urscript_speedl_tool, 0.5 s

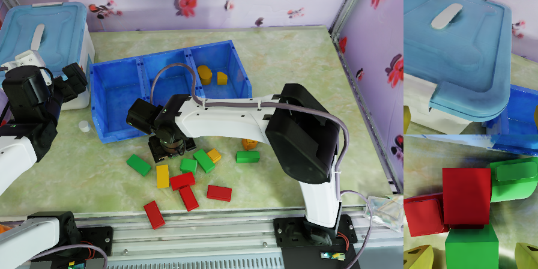R -82 665 331, -10 96 24, 92 -1 40, 58. L -371 509 457, -26 33 91, 91 -22 35, 93. Camera 707, 0 87 50, 100 0 0

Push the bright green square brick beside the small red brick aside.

speedl(in_tool([0.000, 0.000, 0.001, 0.00, 0.00, 0.00]), a=5) # right
rq_move(205) # right
speedl(in_tool([0.000, 0.000, 0.000, 0.00, 0.00, 0.00]), a=5) # left
rq_move(0) # left
